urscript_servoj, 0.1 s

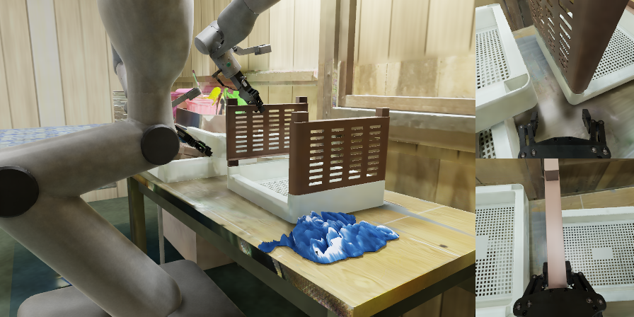R joints 98 5 -119 -119 145 -38 -79, 350 22 249, 62 -2 -78, -4 -100 0, 25. L joints -21 55 111 -124 -39 -12 65, 201 87 116, 74 -32 -59, -39 -92 1, 70. Camera -290 -981 324, 48 85 -20, 87 -49 -1
servoj([1.7185, 0.0861, -2.0756, -2.0803, 2.5293, -0.6597, -1.3863]) # right
rq_move(163) # right
servoj([-0.3695, 0.9555, 1.9420, -2.1657, -0.6840, -0.2035, 1.1400]) # left
rq_move(0) # left

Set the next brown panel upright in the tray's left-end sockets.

servoj([1.7077, 0.0801, -2.0859, -2.0715, 2.5193, -0.6666, -1.3804]) # right
rq_move(255) # right
